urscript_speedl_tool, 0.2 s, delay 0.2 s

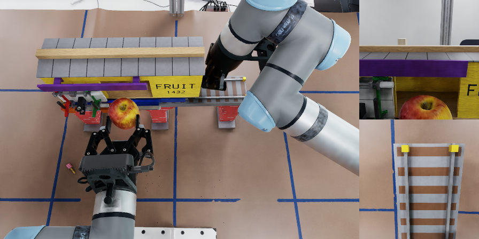R 78 566 320, -26 97 -1, 2 0 -100, 21. L -127 509 188, -5 25 97, 100 1 5, 64. Camera 806, 1 94 35, 100 -1 0

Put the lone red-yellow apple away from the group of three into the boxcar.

speedl(in_tool([0.000, 0.000, 0.000, 0.00, 0.00, 0.00]), a=5) # right
rq_move(255) # right
speedl(in_tool([0.000, 0.000, 0.000, 0.00, 0.00, 0.00]), a=5) # left
rq_move(185) # left
